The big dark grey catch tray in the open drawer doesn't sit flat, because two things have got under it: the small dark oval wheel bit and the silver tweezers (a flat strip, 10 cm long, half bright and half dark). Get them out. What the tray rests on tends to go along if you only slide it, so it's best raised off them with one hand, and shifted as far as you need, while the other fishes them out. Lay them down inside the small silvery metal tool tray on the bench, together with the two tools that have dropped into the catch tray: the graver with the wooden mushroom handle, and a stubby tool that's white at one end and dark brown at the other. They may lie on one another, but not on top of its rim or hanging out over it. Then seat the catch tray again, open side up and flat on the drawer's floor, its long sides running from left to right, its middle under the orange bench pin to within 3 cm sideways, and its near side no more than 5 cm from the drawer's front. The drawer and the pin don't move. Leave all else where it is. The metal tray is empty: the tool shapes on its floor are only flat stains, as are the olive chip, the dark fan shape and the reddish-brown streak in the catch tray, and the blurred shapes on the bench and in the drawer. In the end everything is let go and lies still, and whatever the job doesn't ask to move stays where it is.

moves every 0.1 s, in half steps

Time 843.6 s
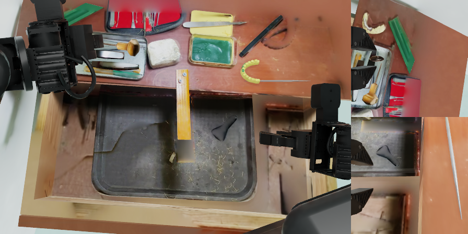C584 R570743257469594512595531503042e666650228 L464700302497596527599500512028e429636212

done
